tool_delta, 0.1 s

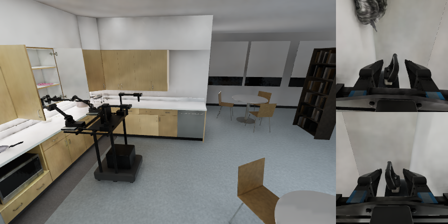R -2117 703 2648, -98 -3 17, -3 100 2, 55. L -2159 700 2303, -100 -3 4, 3 -100 -3, 55. Camera 1136, 0 33 94, 100 0 0

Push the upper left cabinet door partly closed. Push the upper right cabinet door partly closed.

R506494501501501500501 L500502500500500502501
